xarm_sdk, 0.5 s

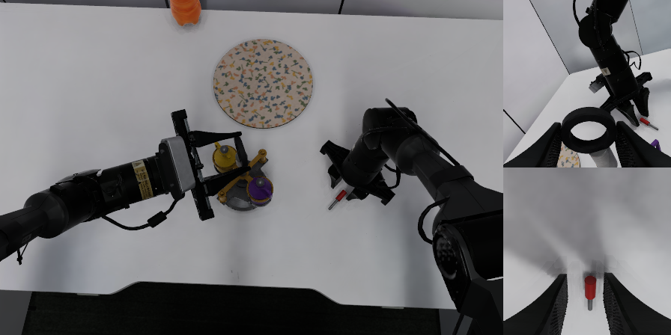R 350 -191 21, -14 11 -98, -65 -76 0, 28. L 346 4 199, 38 -91 -17, -87 -29 -39, 45. Camera 104 -28 872, 31 1 -95, 4 -100 0
right.set_servo_cartesian([349.6, -190.8, 21.2, 179.9, 10.3, -40.3])
right.set_gripper_position(240)
left.set_servo_cartesian([346.3, 4.1, 199.1, -113.4, -64.6, -136.3])
left.set_gripper_position(387)

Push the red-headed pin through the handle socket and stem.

right.set_servo_cartesian([344.4, -189.4, 11.5, 179.7, 11.6, -40.4])
right.set_gripper_position(0)
left.set_servo_cartesian([346.2, 4.1, 199.1, -113.4, -64.6, -136.2])
left.set_gripper_position(0)
